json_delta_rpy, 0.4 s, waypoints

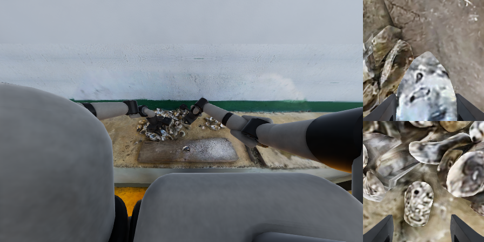R 602 15 55, 29 33 -90, 77 -63 1, 44. L 455 178 111, -14 -37 -92, -93 38 -1, 43. Base. Camera 66 60 612, 70 0 -72, 0 -100 0

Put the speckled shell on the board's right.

{"right": {"position": {"x": 3.9, "y": 7.9, "z": -28.9}, "rotation": {"roll": -0.5, "pitch": 0.8, "yaw": -3.9}, "grip": 0.48}, "left": {"position": {"x": -42.8, "y": 35.4, "z": -32.3}, "rotation": {"roll": -4.0, "pitch": 2.3, "yaw": 11.7}, "grip": 0.01}, "base": {"forward": 0.0, "left": 0.0, "turn_left": 0.1}}
